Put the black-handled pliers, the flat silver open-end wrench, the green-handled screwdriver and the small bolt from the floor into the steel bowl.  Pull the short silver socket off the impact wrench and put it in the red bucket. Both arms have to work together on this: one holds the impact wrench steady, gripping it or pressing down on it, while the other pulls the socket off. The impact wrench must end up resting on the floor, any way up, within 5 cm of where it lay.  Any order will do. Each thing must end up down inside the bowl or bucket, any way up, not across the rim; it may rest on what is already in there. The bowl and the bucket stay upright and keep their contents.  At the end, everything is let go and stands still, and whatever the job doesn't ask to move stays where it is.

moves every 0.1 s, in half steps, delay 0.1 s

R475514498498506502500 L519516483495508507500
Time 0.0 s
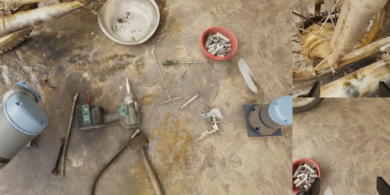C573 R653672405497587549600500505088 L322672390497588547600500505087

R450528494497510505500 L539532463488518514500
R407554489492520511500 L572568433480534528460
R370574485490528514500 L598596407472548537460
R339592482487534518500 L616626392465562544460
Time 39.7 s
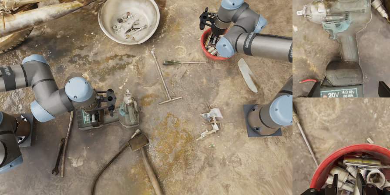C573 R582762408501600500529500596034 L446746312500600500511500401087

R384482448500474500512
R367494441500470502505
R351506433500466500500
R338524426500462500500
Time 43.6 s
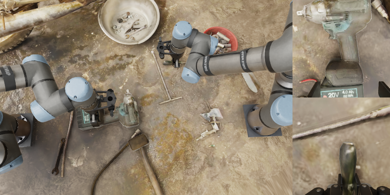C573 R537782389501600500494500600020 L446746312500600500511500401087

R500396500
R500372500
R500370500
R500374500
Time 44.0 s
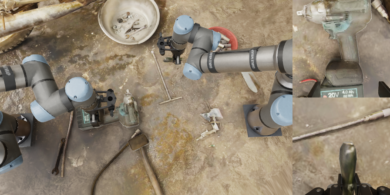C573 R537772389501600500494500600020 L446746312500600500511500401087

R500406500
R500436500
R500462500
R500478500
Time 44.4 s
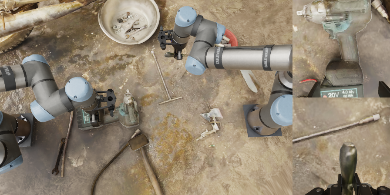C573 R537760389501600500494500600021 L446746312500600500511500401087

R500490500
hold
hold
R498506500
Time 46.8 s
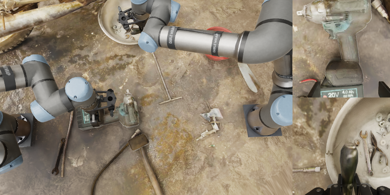C573 R491751419501599515464486592021 L446746312500600500511500401087

R365562601512474498490
R385564588510480498490
R401564577508482499490
R421562564506486499490
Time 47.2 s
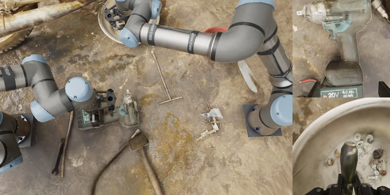C573 R474757431499598520454482587021 L446746312500600500511500401087

R436560553504488501490
R452554540504492501490
R464548530502494502490
R477536522502496500514
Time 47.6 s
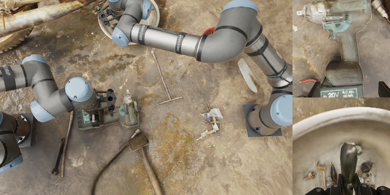C573 R466763438498598522450480584021 L446746312500600500511500401087

R486526514502498500514
R493516509500498500514
R497510507500500500514
R501508504500500500512
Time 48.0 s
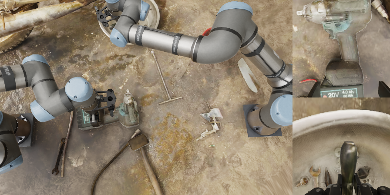C573 R463766440497597522449480583028 L446746312500600500511500401087

R500506502
R502506502
R502506502
R502506502
R502506502
R502506502
R502506502
R502506502
R502504502
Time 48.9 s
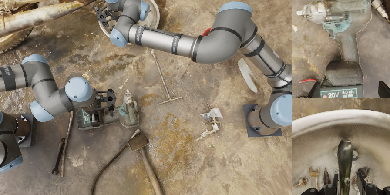C573 R463767440497597522449479583034 L446746312500600500511500401087

hold
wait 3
R505484495
R513470490
R544448472496500499500
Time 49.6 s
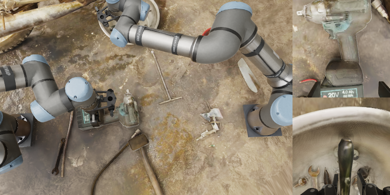C573 R464768440498597522449480583034 L446746312500600500511500401087

R572426458494500499500
R609418437489500498500
R639414424486500498500
R659420417484500499500
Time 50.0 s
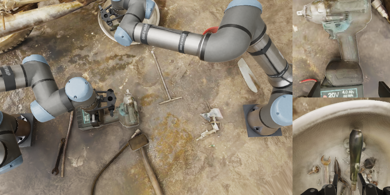C573 R472761436499598520448482584034 L446746312500600500511500401087

R670428413482500499500
R678438410482500499500
R681448407480500499500
R685458405480500499500
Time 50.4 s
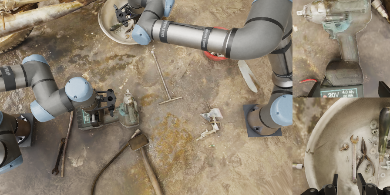C573 R491752426499599512448489585034 L446746312500600500511500401087

R687466404478500500500
R664476416482500499500
R640484428484500501500
R597490449490500500500
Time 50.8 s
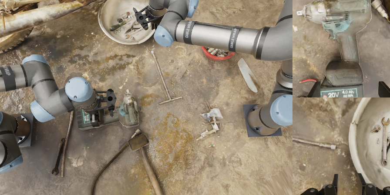C573 R513748415500600504448497586034 L446746312500600500511500401087

R560494468494500501500
R532494483
R515496491
R507496495
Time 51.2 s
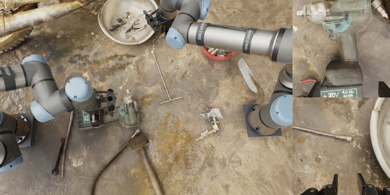C573 R522747410500600500448500586034 L446746312500600500511500401087

R502496498
R500496498
R500496500
R500496500
R500496500
R500496500
R500494500
R498496500
R498496500
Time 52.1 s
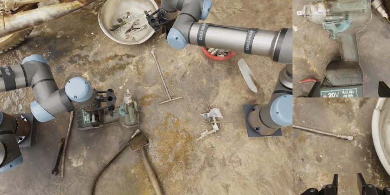C573 R523747409500600500448500586034 L446746312500600500511500401087

hold
hold
hold
hold
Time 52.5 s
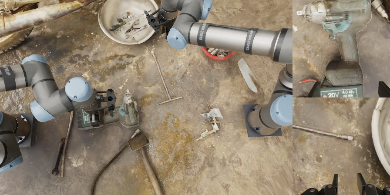C573 R523747409500600500448500586034 L446746312500600500511500401087

hold
hold
hold
hold
